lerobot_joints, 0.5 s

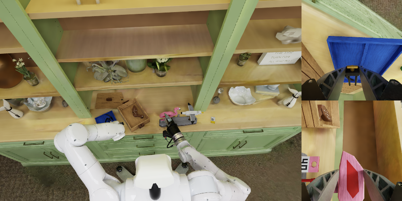R joints 81 41 -124 -115 -51 20 -11, 498 -119 140, 93 36 -3, 3 0 100, 44. L joints -35 -60 71 -112 8 20 -38, 485 274 54, 47 24 -85, -45 89 0, 23. Camera -85 4 1265, 54 -2 -84, -7 -100 -2
{"right_j1.pos": 81.0, "right_j2.pos": 40.7, "right_j3.pos": -123.6, "right_j4.pos": -115.1, "right_j5.pos": -51.0, "right_j6.pos": 20.2, "right_j7.pos": -11.2, "right_grip.pos": 51, "left_j1.pos": -34.7, "left_j2.pos": -59.9, "left_j3.pos": 70.6, "left_j4.pos": -112.1, "left_j5.pos": 8.5, "left_j6.pos": 19.9, "left_j7.pos": -38.1, "left_grip.pos": 27}

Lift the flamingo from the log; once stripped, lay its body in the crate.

{"right_j1.pos": 79.5, "right_j2.pos": 39.3, "right_j3.pos": -119.4, "right_j4.pos": -120.4, "right_j5.pos": -50.8, "right_j6.pos": 20.9, "right_j7.pos": -6.7, "right_grip.pos": 0, "left_j1.pos": -34.7, "left_j2.pos": -59.9, "left_j3.pos": 70.6, "left_j4.pos": -112.1, "left_j5.pos": 8.5, "left_j6.pos": 19.9, "left_j7.pos": -38.1, "left_grip.pos": 0}
